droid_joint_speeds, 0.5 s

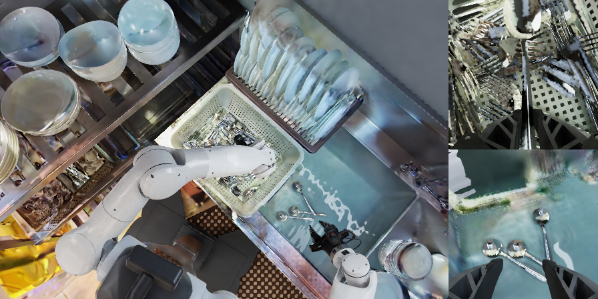R joints 4 7 -29 -90 46 7 49, 352 -427 182, 38 45 -81, 77 -64 0, 41. L joints -23 -107 49 -61 134 -26 66, 461 -45 240, 16 26 -95, 85 -53 -1, 10. Camera 233 -88 1367, 19 9 -98, 45 -89 0

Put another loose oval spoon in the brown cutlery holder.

[0.00, 0.00, 0.00, 0.00, 0.00, 0.00, 0.00, 0.51, -0.26, 0.21, -0.15, -0.12, 0.06, -0.01, 0.24, 1.00]
